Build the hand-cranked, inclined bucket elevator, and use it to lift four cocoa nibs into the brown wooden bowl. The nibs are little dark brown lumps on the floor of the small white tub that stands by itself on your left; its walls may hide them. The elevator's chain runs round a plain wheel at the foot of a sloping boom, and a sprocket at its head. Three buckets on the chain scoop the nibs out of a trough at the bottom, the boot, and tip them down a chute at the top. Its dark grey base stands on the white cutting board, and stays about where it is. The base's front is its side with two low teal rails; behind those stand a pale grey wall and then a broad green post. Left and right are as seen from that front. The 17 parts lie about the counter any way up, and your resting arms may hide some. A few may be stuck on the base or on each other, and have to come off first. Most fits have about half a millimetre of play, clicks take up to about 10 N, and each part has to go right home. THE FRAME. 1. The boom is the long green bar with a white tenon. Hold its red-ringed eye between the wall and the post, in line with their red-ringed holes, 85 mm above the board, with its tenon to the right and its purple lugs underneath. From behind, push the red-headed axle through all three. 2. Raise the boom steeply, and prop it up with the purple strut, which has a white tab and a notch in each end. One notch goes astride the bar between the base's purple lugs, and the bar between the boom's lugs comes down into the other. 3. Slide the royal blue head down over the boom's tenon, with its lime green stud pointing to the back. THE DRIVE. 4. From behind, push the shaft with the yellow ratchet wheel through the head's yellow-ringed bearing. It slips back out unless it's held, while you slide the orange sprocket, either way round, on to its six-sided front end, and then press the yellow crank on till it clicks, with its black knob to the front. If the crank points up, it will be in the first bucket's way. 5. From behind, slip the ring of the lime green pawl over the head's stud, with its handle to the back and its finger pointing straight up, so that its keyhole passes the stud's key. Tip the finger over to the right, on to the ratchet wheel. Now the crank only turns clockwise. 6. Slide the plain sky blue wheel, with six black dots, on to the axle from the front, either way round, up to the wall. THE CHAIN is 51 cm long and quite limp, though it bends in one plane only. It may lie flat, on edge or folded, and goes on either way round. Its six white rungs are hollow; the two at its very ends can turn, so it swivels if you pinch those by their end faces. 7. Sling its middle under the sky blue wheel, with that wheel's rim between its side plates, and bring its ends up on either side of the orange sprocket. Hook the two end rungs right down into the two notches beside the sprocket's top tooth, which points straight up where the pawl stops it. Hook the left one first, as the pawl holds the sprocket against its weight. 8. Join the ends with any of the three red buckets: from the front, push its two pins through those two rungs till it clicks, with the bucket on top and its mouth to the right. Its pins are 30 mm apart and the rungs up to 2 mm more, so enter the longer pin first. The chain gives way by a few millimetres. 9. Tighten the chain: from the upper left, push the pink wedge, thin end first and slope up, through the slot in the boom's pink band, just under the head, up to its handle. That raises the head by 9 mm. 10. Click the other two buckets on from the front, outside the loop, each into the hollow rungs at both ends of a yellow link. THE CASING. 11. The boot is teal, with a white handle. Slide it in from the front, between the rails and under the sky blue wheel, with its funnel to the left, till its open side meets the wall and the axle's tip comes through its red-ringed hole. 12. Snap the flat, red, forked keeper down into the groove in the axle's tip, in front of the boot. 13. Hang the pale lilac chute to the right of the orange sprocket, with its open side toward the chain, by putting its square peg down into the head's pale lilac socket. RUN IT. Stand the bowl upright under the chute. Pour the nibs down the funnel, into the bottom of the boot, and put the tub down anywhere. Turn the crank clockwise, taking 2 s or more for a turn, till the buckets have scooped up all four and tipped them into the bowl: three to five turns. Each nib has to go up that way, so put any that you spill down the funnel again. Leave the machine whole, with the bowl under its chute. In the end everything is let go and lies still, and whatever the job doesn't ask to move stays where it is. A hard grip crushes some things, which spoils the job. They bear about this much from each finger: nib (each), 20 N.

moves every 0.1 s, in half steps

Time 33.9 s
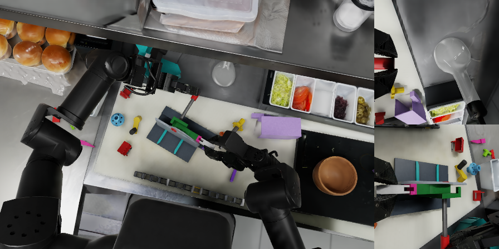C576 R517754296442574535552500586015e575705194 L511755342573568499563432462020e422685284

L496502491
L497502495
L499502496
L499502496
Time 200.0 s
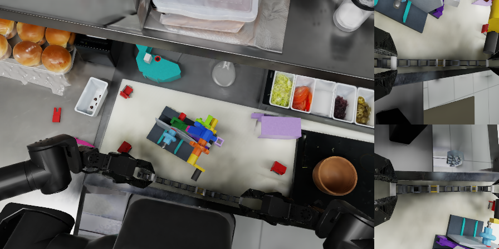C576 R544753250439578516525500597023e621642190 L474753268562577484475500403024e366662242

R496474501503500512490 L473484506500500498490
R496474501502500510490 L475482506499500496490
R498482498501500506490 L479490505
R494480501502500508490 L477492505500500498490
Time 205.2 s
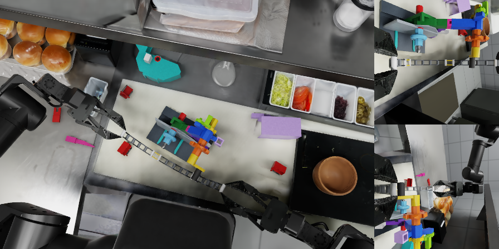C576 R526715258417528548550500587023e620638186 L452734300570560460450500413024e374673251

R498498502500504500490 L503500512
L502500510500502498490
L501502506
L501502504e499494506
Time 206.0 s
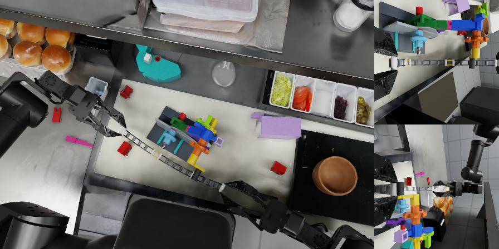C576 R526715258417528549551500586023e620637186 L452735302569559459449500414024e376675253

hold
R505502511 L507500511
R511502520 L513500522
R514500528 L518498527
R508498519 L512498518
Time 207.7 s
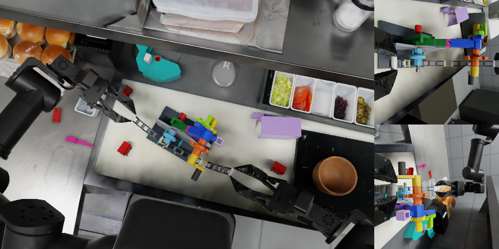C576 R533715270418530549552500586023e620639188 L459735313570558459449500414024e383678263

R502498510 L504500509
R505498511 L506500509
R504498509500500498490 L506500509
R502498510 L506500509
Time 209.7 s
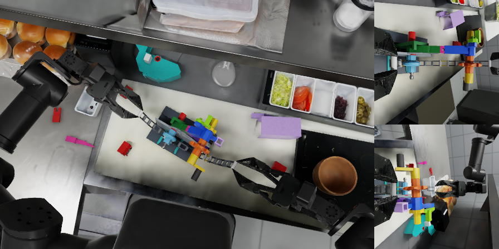C576 R535714274419531549552500586023e621639189 L466732315571557458449500414024e386677267

R500494500498498498490 L519488485498500498490
R500494500 L519486485499500496490
R498492500 L519486484
R498494498500500498490 L521484483e490486502
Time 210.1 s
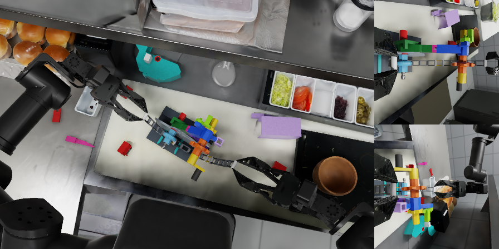C576 R534713274419532548551500586023e620638188 L470730313572555458449500414024e385677266

R498494500 L521482485500502498490e493486504
R500494500499500496490 L520484487
R498496500 L520486487
R498496502 L521484485
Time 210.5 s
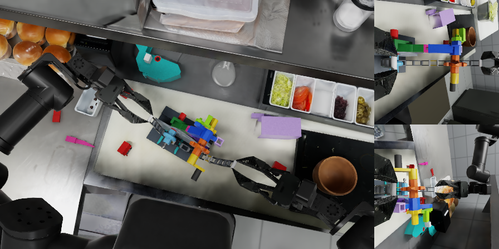C576 R534712274419534548551500586023e620636188 L474727310572555457449501414024e384675266

R498498502 L521484485
R497498503498500498490 L521484483
R497498503 L519486485
R497498503 L521486485
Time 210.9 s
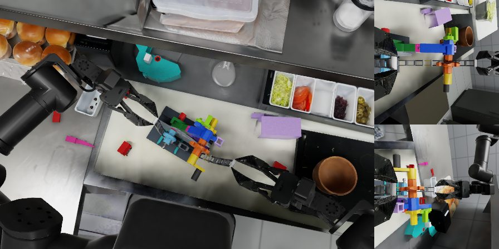C576 R533711275419535548551500586023e620636188 L478724308572555457449500414024e383674266

R498502500499500496490 L521484485500500502490
R496502501 L521484485
R497500503 L521484485503500503490
R497502503 L519486485
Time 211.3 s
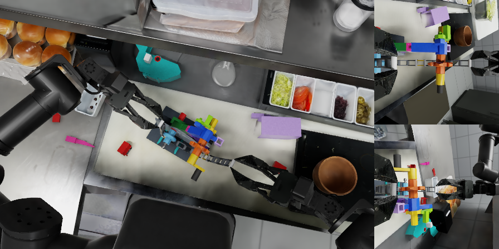C576 R533712275420536547551500586023e620636188 L483721305571556458449500414024e382673266

R495504503500500498490 L520484487503502503490
R495506503 L520482487503502505490
R493506504500500498490 L521480485503500505490
R493508504497500497490 L521482485503500505490
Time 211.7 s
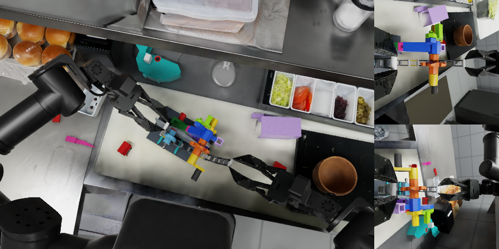C576 R532713275420538547551500586023e621637188 L487718302569559459449500414024e382672267

R493506504 L520484487
R493506506 L520482489505500505490
R491512506500500498490 L520482487506500509490
R491518506499500496490 L520480487506502509490
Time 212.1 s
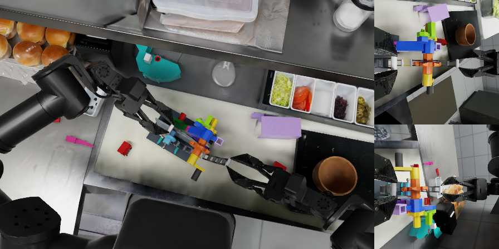C576 R530715276421540546551500586023e621639189 L491715300566564461449499414024e383671269

R491514506499500496490 L522478489506502509490
R491512506 L522480487506502507490
R491512506500500498490 L523484485508500507490
R493514504 L523490485507500505490
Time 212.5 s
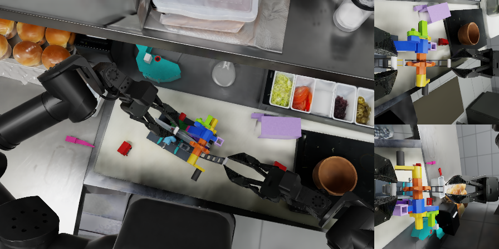C576 R529718277421541546551500586023e621641191 L495713298562569464450500414024e385671272

R495512503499500496490 L521490485507500505490
R495512503 L520490487505500505490
R493508504 L518492488505502503490
R495508503498502498490 L516494490505502503490
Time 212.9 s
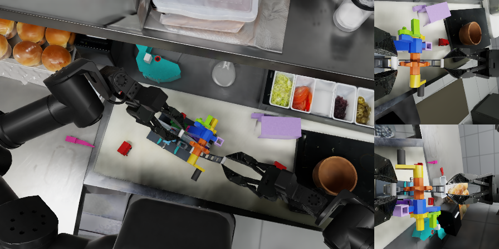C576 R528720278422543546551500586023e621643192 L498712295560573466450501414024e387671274

R496508501 L512494491
R497504503 L512494491504500501490
R498504502 L512498491
R498506502 L512500491
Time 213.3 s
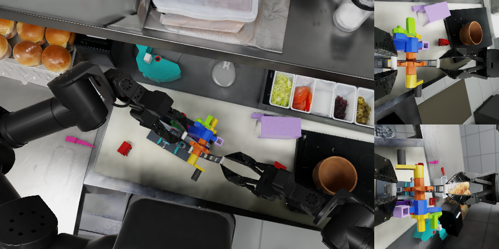C576 R527720278422543546551500586023e621644192 L500711294559574467450502413024e389671275

R498506502 L511500493502500502490
R498508502500500498490 L509500494
R500508502 L509498494504500501490
R500504502 L509500494
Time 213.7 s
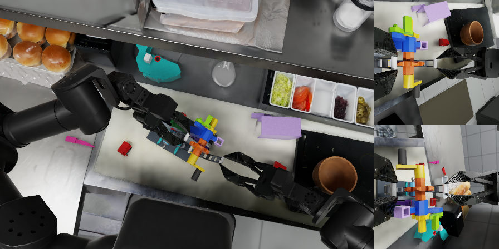C576 R527721278423544545551500586023e621644193 L502712293558575469450503413024e390672276

R500504502 L511498493
R500506502 L509498494502500502490
R498506502500500498490 L509498494
R498506502 L508500492
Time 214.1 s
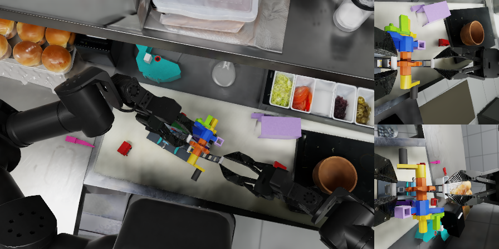C576 R526722278423545545551500586023e621645193 L504712292558576470450503413024e391672277

R498504502500502498490 L508500492502500502490
L508500492
R498502502 L508498492
L507500494502502500490
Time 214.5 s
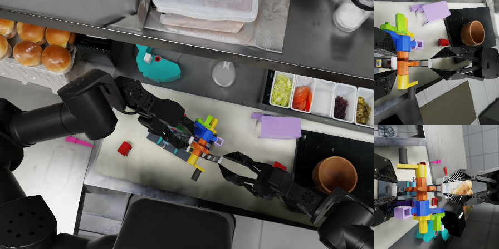C576 R526722279423545546551500586023e621645193 L505712291557577471451503413024e393673278

L503500497
hold
hold
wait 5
L505504495
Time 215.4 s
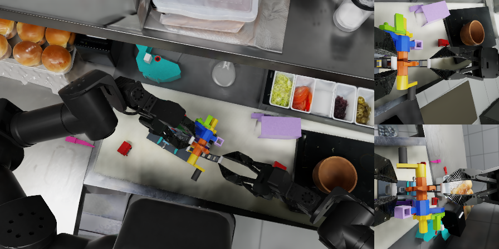C576 R526722279423545546551500586023e621645193 L505712291557577471450504413024e393673278

L510508492
L508508492
L507508494
L505510495
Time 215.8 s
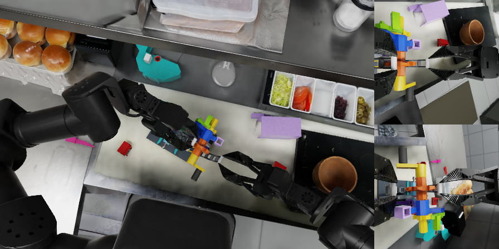C576 R526722279423545546551500586023e621645193 L507713290557577471450505414024e394674278

L505510495
L503508495
L503508495
L503510497
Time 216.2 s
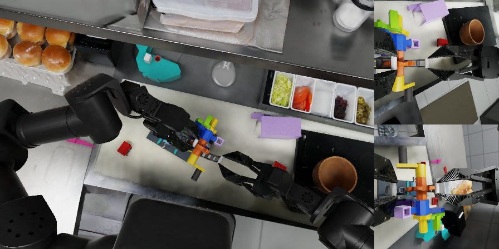C576 R526722279423545546551500586023e621645193 L508714289557577471450505414024e394674278

L503512497
L502508498
L500504498
L500504498
L500504498
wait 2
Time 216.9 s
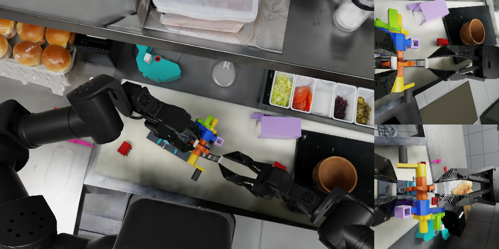C576 R526723279424545546551500586023e621645193 L508715289557577471450505414024e395675278

hold
hold
hold
hold
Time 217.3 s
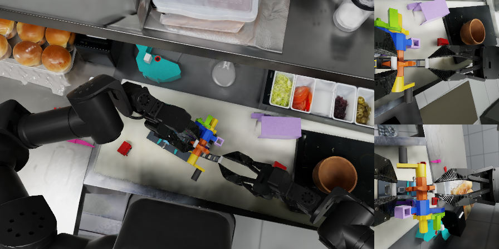C576 R526723279423545546551500586023e621645193 L508715289557577471450505414024e395675278

hold
hold
hold
L500500498500498500514
L500500498500498500514
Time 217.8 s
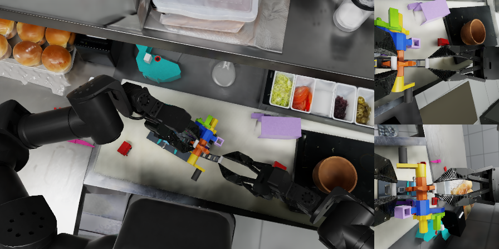C576 R526723279423545546551500586023e621645193 L508716289557577471450504413028e395675278

L500498500500500500511
L499498506502500500505
L502498508
L499498506
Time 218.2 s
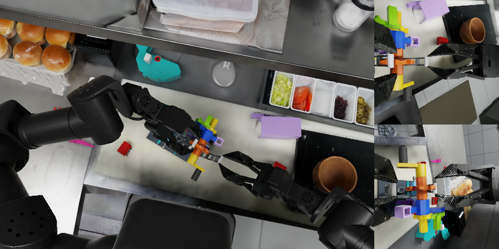C576 R526723279424545546551500586023e621645193 L508716288557577471450504414036e395675278

L499498504
R496496501 L493490506
R492490502500498498490 L488482509
R490488502 L484478510
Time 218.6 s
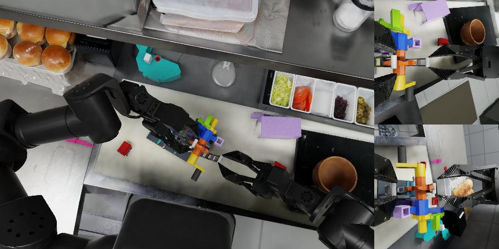C576 R525722279424546546551500586023e621645193 L507714289557577471450504413036e394674278

R491488504502498500490 L487480507
R492490502 L489482507
R492490502502498500490 L489484505
R492490502 L489484505
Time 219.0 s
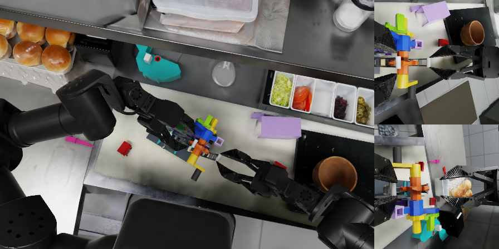C576 R524720280424546545550498586023e621645194 L504711291557577471451504413036e392672278

R494494501 L491486504
R494494501502500500490 L493486504
R494494501 L493488504
R494496499 L495490503
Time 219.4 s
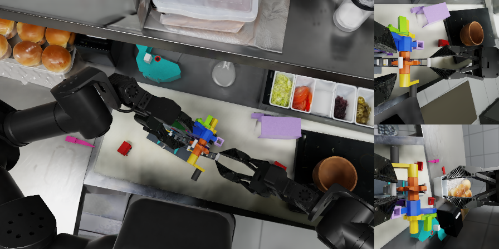C576 R523719280424546546550498586023e621645194 L503708291557577471451504413036e391671277

R496496501 L495492503
R496494501502498500490 L494490501
R494494501 L495490503
R494496501 L495490503
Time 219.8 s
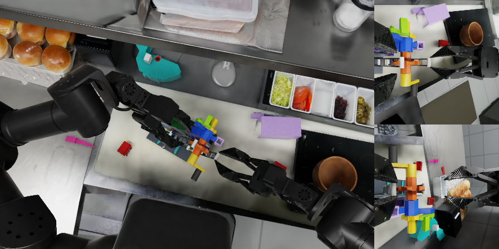C576 R523718281424545546550497587023e621645194 L502707292557577471450504413036e390670277

R494496499 L495492503
R496494499 L495492503
R496494501 L494492501
R496496501 L495490503
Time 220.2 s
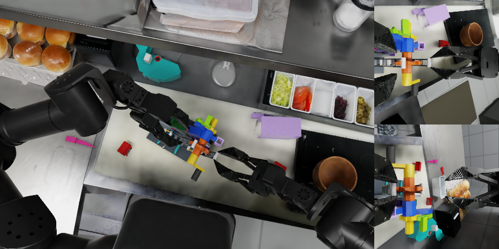C576 R522717281423545546550497587023e621645194 L501706293557577471451504413036e390669277

R496496501502498498490 L495490503
R496496501 L495490503
R496494501 L494492501
R496498499 L498496500
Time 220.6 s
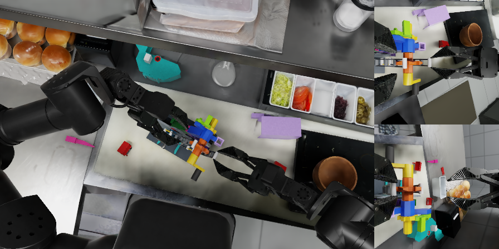C576 R522716281424546546549496587023e621645194 L500704293557577471451504413036e389668277

hold
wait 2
R492496502
R487492505
R485488507
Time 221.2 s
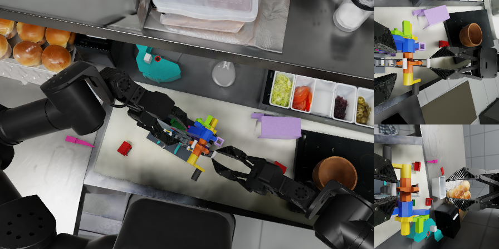C576 R520716282424546545549496587023e621646195 L500704293557577471451504413036e389668277

R485490507
R485492507
R487492507502502502490
R489492505
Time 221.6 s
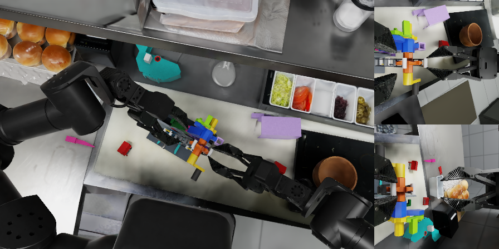C576 R518714283424545546550495587023e621647196 L500704293557577471450504413036e389668277

R491496504
R490498502
R489496505
R489496505
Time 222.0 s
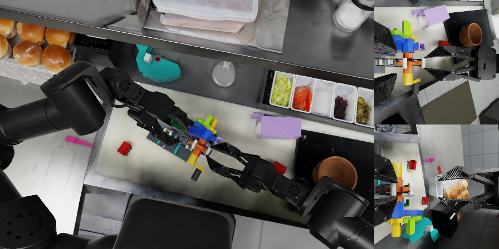C576 R516714284424545547550495586023e620648197 L500704293557577471450504413036e389668277

R493496504
R495498503
R493500504
R491500504
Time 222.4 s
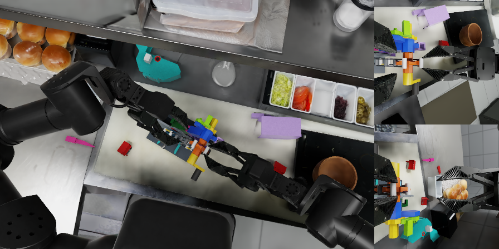C576 R515714285424545547550495586023e620650198 L500704293557577471450504413036e389668277

R491500504
R493502504
R493506504
R495508503
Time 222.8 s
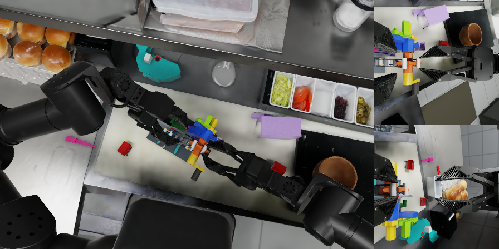C576 R513714285424545546550495587023e620651199 L500704293557577471450504413036e389668277

R497506503
R500504502
hold
hold
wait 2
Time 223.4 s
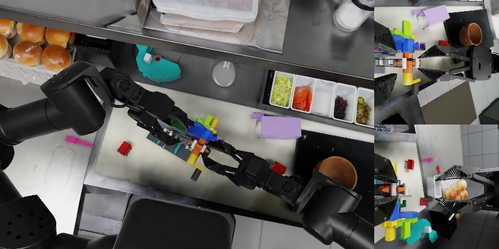C576 R513715286424545546550495587023e620652200 L500704293557577471450504413036e389668277

R500502500500500500514
R500502500500500500513
R500502498500500500511
hold
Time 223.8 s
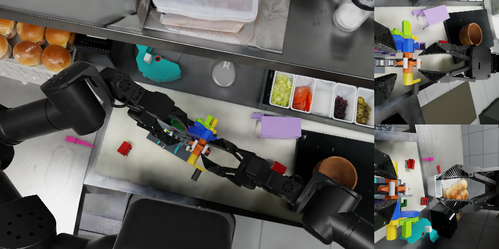C576 R513715286424545547550495586035e620652200 L500704293557577471450504413036e389668277

hold
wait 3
R507496496 L498496500
R515492493 L495494503
R520492489 L493492506
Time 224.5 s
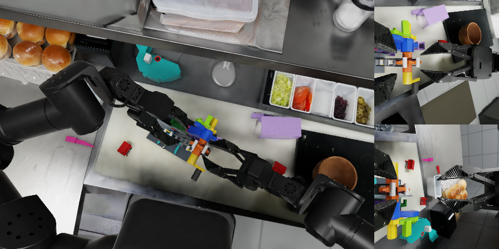C576 R515714285424545547550495586035e620650198 L499703293557577471450504414036e389668277

R518492490 L493494506
R516492490 L495496505
R512492491 L495496505
R511494493 L495496505
